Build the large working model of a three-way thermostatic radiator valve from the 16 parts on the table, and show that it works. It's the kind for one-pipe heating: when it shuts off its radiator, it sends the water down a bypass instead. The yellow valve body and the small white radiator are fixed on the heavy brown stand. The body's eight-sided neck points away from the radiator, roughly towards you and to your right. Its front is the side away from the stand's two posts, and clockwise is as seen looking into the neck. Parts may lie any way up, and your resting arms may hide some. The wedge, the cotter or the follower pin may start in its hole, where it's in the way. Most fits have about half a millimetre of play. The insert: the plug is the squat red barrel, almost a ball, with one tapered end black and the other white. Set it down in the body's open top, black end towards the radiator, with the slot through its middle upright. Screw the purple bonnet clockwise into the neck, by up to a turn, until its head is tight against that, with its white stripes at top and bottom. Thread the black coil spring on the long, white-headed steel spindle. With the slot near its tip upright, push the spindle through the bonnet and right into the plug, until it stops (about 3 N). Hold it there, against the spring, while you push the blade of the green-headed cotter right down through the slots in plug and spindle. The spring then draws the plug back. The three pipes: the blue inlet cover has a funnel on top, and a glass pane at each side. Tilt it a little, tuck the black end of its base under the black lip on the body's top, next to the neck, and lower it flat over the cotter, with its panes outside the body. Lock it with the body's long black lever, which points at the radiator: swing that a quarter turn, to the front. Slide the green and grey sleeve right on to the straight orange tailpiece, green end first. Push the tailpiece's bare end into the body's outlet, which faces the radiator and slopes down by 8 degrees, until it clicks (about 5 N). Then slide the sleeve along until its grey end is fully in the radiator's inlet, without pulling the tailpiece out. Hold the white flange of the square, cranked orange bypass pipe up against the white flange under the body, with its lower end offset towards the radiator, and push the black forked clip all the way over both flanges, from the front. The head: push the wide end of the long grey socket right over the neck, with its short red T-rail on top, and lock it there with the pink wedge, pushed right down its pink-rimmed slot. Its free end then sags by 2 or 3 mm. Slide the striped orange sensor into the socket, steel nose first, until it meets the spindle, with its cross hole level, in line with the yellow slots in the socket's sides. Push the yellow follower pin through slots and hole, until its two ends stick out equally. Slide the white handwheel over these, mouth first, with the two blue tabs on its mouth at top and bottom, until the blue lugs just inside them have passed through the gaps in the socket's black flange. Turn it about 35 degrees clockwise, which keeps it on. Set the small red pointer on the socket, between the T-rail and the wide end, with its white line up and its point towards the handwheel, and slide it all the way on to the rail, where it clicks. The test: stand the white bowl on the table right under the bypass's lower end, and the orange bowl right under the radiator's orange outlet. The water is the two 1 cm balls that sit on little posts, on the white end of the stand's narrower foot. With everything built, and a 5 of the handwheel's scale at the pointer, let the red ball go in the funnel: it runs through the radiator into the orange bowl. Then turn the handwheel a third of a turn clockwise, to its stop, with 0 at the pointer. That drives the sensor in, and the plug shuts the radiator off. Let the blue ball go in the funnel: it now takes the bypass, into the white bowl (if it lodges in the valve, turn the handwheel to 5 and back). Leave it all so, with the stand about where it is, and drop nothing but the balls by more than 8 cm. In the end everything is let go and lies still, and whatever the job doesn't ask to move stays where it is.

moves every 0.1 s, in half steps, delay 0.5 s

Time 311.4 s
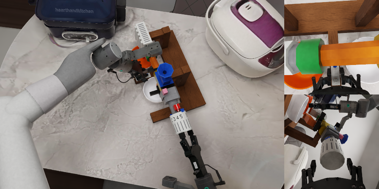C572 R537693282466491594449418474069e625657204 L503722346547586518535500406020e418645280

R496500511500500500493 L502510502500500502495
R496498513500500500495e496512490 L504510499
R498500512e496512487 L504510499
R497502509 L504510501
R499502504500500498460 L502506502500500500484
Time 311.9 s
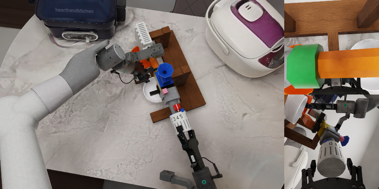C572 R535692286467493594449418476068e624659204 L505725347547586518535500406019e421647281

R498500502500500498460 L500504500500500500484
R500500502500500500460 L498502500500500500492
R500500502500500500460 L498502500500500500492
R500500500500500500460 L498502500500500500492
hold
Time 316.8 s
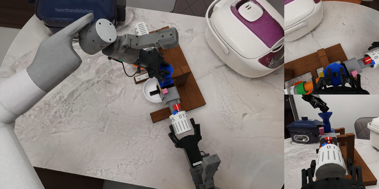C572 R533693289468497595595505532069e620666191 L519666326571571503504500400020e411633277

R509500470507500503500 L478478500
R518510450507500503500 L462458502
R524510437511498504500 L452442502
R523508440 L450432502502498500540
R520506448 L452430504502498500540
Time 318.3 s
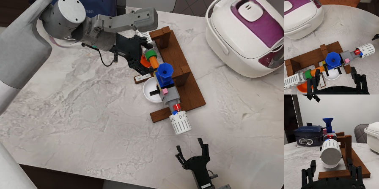C572 R539691272466488593594505534069e624656186 L506647325571571503503500400069e405624271

hold
hold
hold
hold
hold
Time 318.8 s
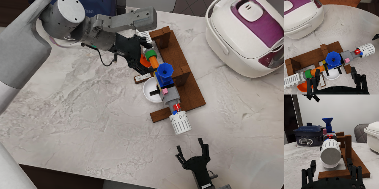C572 R539691272467488594594505534069e624656186 L506647325571571503504500400069e405624271

hold
hold
hold
hold
hold
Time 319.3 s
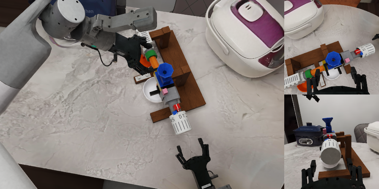C572 R539691272467488594594505534069e624656186 L506647325571571503504500400069e405624271

hold
hold
hold
hold
hold
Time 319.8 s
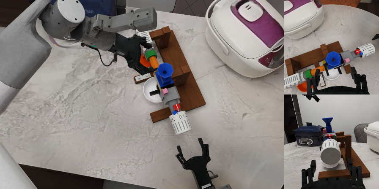C572 R539691272467488594594505534069e624656186 L506647325571571503504500400069e405624271

done
